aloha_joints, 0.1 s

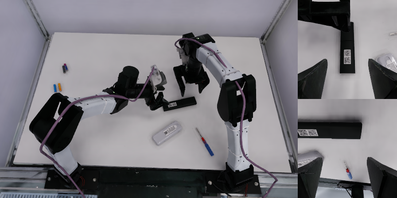R joints 21 126 115 -79 -2 7, 359 -158 92, -2 2 -100, 25 -97 -3, 75. L joints -37 100 54 24 37 14, 318 -44 121, 24 -92 -31, -97 -25 0, 68. Camera -163 6 945, 49 1 -87, 2 -100 0
[-0.640, 1.750, 0.941, 0.418, 0.651, 0.238, 0.74, 0.372, 2.203, 2.002, -1.384, -0.030, 0.116, 0.81]

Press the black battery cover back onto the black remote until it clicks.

[-0.641, 1.754, 0.943, 0.404, 0.648, 0.238, 0.74, 0.372, 2.203, 2.002, -1.384, -0.030, 0.116, 0.82]
